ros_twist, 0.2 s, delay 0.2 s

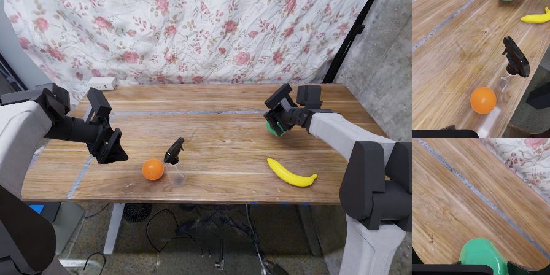R 593 -255 105, 78 27 -57, 55 -73 40, 64. L 389 281 188, 42 -61 -68, -82 -57 1, 73. Camera 19 23 632, 68 1 -73, 0 -100 -1

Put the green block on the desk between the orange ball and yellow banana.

right_twist: {linear: {x: 0.002, y: -0.001, z: -0.026}, angular: {x: 0.00, y: 0.03, z: 0.00}}
right_gripper: {position: 0.040}
left_twist: {linear: {x: 0.000, y: 0.000, z: 0.000}, angular: {x: 0.00, y: 0.00, z: 0.00}}
left_gripper: {position: 0.074}
